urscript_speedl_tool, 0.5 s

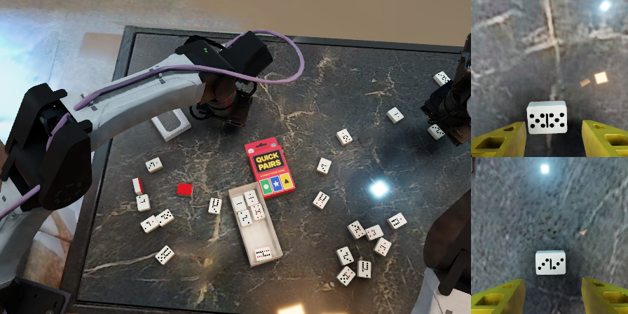R 417 674 342, 30 94 18, 55 -1 -84, 41. L -16 702 386, 8 96 28, 96 1 -29, 40. Camera 729, 0 93 37, 100 0 0

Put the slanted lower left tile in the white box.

speedl(in_tool([0.000, 0.000, 0.000, 0.00, 0.00, 0.00]), a=5) # right
rq_move(143) # right
speedl(in_tool([-0.002, -0.002, 0.002, 0.00, 0.00, 0.00]), a=5) # left
rq_move(145) # left
